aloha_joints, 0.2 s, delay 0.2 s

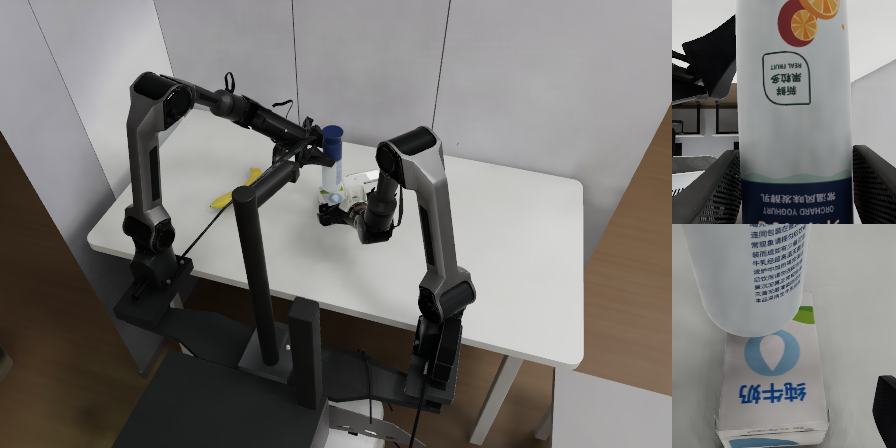R joints 50 115 -30 19 -55 -6, 300 -24 83, 72 51 -47, 58 -82 -1, 96. L joints -17 105 -60 -83 49 -57, 346 21 186, 17 -85 -49, 98 19 0, 49. Camera -629 -276 1030, 66 19 -73, 28 -96 0
[-0.296, 1.839, -1.055, -1.455, 0.855, -0.994, 0.49, 0.871, 2.014, -0.528, 0.326, -0.952, -0.102, 0.96]

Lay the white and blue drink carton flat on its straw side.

[-0.322, 1.857, -1.050, -1.474, 0.824, -0.979, 0.42, 0.880, 2.005, -0.501, 0.340, -0.936, -0.109, 0.97]
